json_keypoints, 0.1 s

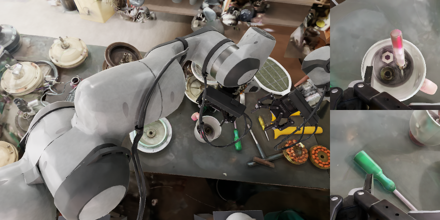R 408 -396 153, -23 65 -72, 75 59 29, 84. L 401 -185 202, -28 21 -94, 58 81 1, 88. Camera 131 9 859, 42 -3 -91, -2 -100 3
{"right": {"points": [435.9, -473.9, 239.4, 369.0, -426.5, 137.5, 447.3, -364.8, 168.1]}, "left": {"points": [434.4, -209.6, 314.4, 432.3, -141.2, 202.2, 369.7, -228.7, 201.5]}}

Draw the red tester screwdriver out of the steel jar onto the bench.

{"right": {"points": [438.9, -476.1, 240.4, 371.8, -426.1, 140.0, 450.3, -366.2, 170.7]}, "left": {"points": [437.1, -217.9, 315.5, 434.8, -149.4, 203.3, 371.6, -236.5, 203.0]}}
